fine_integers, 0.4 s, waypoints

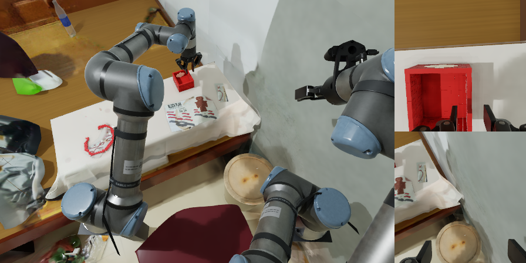R 265 -317 428, 48 3 -87, 1 -100 -3, 87. L 720 85 84, -1 0 -100, 41 -91 0, 34. Camera -169 0 963, 51 3 -86, 3 -100 -2
26453,-31736,42796,-30145,-35,-7801,8733,71962,8505,8449,-30676,-6601,74,3385

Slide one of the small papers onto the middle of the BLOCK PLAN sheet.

26454,-31736,42800,-30146,-35,-7802,8734,66677,-1817,6317,-31127,-4117,-4,3395
